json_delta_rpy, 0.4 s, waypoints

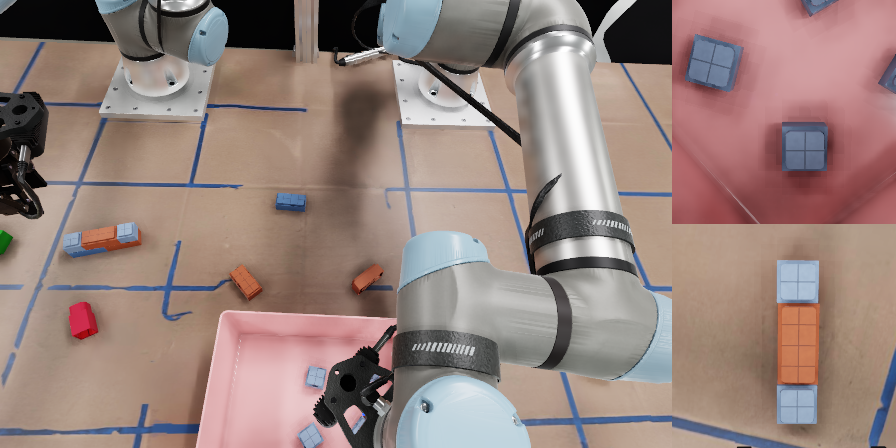R 468 -420 181, 0 0 -100, 97 24 0, 50. L 816 118 139, 0 1 -100, -74 67 1, 50. Camera 812 19 714, -49 6 -87, 2 100 6

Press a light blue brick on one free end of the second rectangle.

{"right": {"position": {"x": -0.2, "y": 0.7, "z": 0.2}, "rotation": {"roll": -0.2, "pitch": -0.1, "yaw": 0.6}}, "left": {"position": {"x": -2.3, "y": 1.5, "z": -77.3}, "rotation": {"roll": -0.1, "pitch": 0.1, "yaw": 0.2}}}
